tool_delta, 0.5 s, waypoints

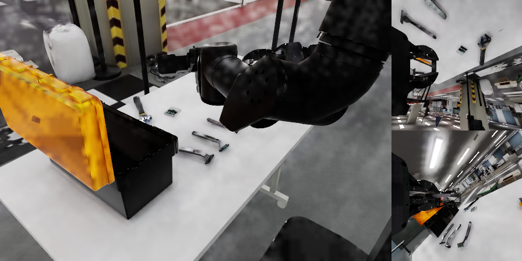R 148 330 821, -100 9 -2, 9 78 -62, 15. L 12 400 863, -9 62 78, -8 -79 61, 38. Camera 544, 0 57 82, 100 0 0

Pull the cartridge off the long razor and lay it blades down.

R555452387500500499485 L496484496502486535462
